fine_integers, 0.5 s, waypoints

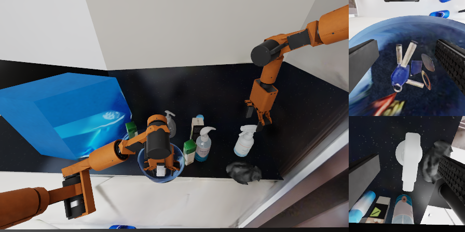R 518 -328 202, 1 -12 -99, -98 -18 1, 71. L 371 43 65, 7 1 -100, 1 100 1, 67. Base. Camera 57 1 701, 71 -1 -70, -1 -100 1
51842,-32756,20214,23466,-19531,1378,7064,37077,4308,6522,89,30671,94,6715,0,0,0

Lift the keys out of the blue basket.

51830,-32783,20203,23464,-19514,1379,7218,37077,4308,6522,108,30683,101,4328,-15,-2,-3
